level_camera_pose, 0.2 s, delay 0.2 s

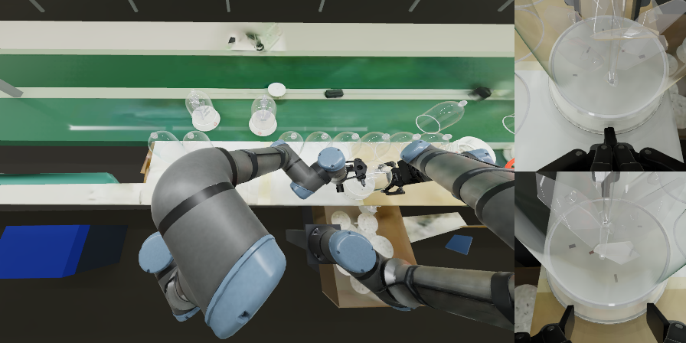R 546 708 196, -53 85 0, 0 0 100, 76. L 388 703 195, 51 86 -1, 1 -1 -100, 0. Camera 755, 1 94 33, 100 -1 0
R636677299447585500500500600076 L597676299551586499501499400000

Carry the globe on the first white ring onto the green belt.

R636664299447585500500500600075 L598661300553585500500499400000
